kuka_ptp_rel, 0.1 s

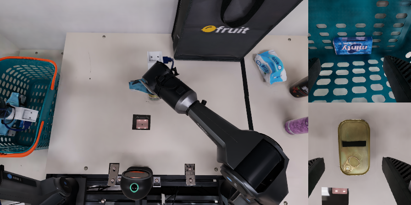R joints 41 113 -93 -11 62 45, 354 -15 234, 27 2 -96, 5 -100 -1, 85. L joints 38 117 -61 22 29 116, 266 562 84, 2 27 -96, -100 10 1, 92. Camera 126 -8 860, 26 -1 -96, 1 -100 1

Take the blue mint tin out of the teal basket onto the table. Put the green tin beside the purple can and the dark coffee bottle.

R: PTP_REL {A1 -0.37, A2 1.25, A3 0.51, A4 -0.13, A5 -1.78, A6 0.00}
R: GRIP(86.8)
L: PTP_REL {A1 0.41, A2 2.18, A3 -0.10, A4 2.06, A5 -2.14, A6 -1.48}
L: GRIP(92.7)
